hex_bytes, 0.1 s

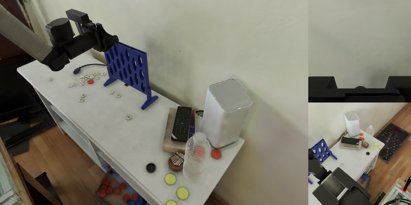R -177 326 712, 66 -7 75, 75 0 -66, 27. Camera 585, -3 69 72, 100 5 0

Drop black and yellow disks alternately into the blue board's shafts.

80080080080080080060A
